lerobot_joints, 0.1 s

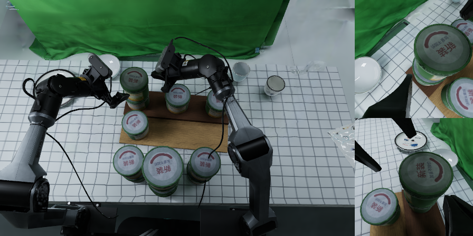R joints 23 126 -122 44 56 -64, 454 50 231, 20 79 -58, 97 -25 -1, 0. L joints -2 91 -80 -33 54 56, 402 176 237, 47 -49 -73, -73 -69 -1, 98. Camera 12 -29 938, 38 0 -93, 4 -100 2
{"right_j1.pos": 22.9, "right_j2.pos": 126.0, "right_j3.pos": -122.1, "right_j4.pos": 43.7, "right_j5.pos": 55.9, "right_j6.pos": -63.7, "right_grip.pos": 0, "left_j1.pos": -2.2, "left_j2.pos": 90.5, "left_j3.pos": -80.3, "left_j4.pos": -33.5, "left_j5.pos": 54.3, "left_j6.pos": 56.5, "left_grip.pos": 99}

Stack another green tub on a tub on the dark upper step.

{"right_j1.pos": 22.9, "right_j2.pos": 125.7, "right_j3.pos": -122.2, "right_j4.pos": 43.4, "right_j5.pos": 56.0, "right_j6.pos": -63.7, "right_grip.pos": 0, "left_j1.pos": -2.1, "left_j2.pos": 90.4, "left_j3.pos": -80.3, "left_j4.pos": -33.0, "left_j5.pos": 54.0, "left_j6.pos": 55.8, "left_grip.pos": 100}
